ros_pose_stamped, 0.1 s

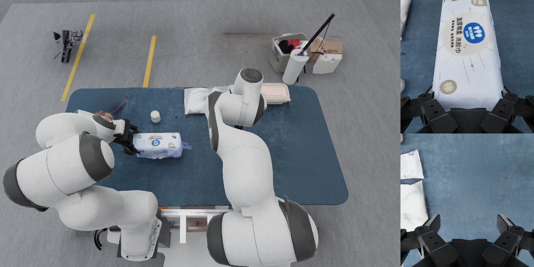R 389 -167 285, 12 2 -99, -99 -2 -12, 85. L 344 274 137, 9 -58 -81, -100 -3 -9, 75. Camera -161 -32 1160, 48 2 -88, 2 -100 -1
right_pose: {position: {x: 0.3890, y: -0.1665, z: 0.2848}, orientation: {x: -0.712, y: 0.700, z: -0.035, w: 0.048}}
right_gripper: {position: 0.0849}
left_pose: {position: {x: 0.3440, y: 0.2743, z: 0.1373}, orientation: {x: 0.673, y: -0.671, z: 0.250, w: 0.185}}
left_gripper: {position: 0.0754}

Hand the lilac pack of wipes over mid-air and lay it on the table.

right_pose: {position: {x: 0.3721, y: -0.1728, z: 0.2738}, orientation: {x: -0.722, y: 0.690, z: -0.029, w: 0.030}}
right_gripper: {position: 0.0850}
left_pose: {position: {x: 0.3451, y: 0.3313, z: 0.1294}, orientation: {x: 0.673, y: -0.669, z: 0.250, w: 0.191}}
left_gripper: {position: 0.0360}
